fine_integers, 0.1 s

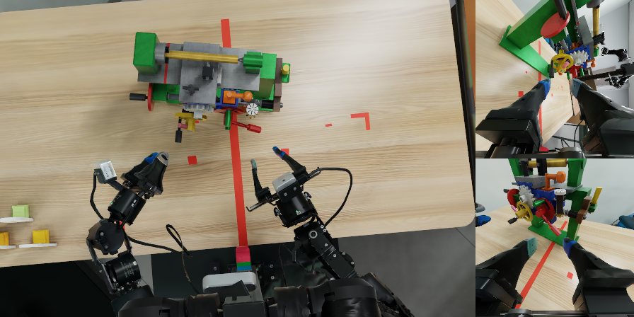R 283 -64 178, 89 40 -20, 41 -91 -1, 44. L 302 150 178, 78 -57 -24, -8 -48 87, 35. Camera 175 0 1470, 8 -1 -100, -9 -100 0
28296,-6373,17789,-21950,-4565,-17924,4383,30189,15005,17784,18732,4613,9666,3542

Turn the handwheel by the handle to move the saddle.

27614,-6658,17903,-21949,-4503,-17923,4519,30194,14997,17786,18731,4612,9665,3622
